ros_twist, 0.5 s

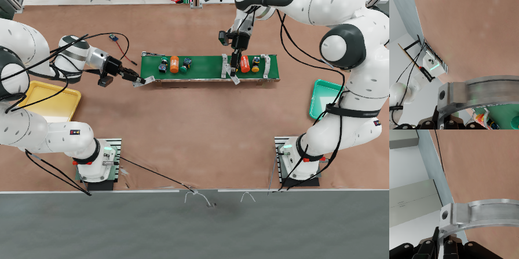R 322 -166 240, -88 21 -43, 35 -33 -88, 9. L 300 257 227, -32 -87 -36, 66 7 -75, 9. Camera -178 14 1068, 27 0 -96, -1 -100 -1

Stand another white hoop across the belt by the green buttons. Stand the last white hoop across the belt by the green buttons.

right_twist: {linear: {x: 0.052, y: 0.084, z: -0.006}, angular: {x: 0.29, y: -0.11, z: -0.14}}
right_gripper: {position: 0.000}
left_twist: {linear: {x: 0.046, y: -0.003, z: 0.004}, angular: {x: 0.03, y: 0.26, z: 0.35}}
left_gripper: {position: 0.000}
